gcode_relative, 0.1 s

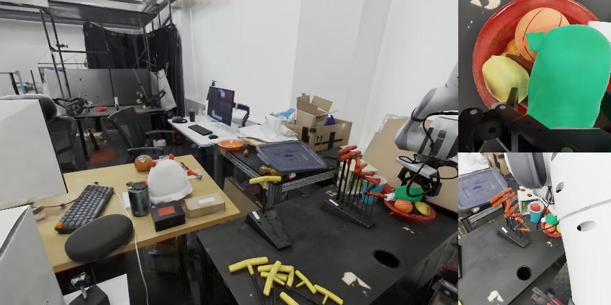R 370 -547 97, 8 -3 -100, 91 -41 9, 87. Camera 251 600 611, 71 -61 -36, -65 -76 1

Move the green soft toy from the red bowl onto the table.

G91 G1 X0.0 Y0.0 Z0.0 A0.0 B0.0 C0.0 S46.7
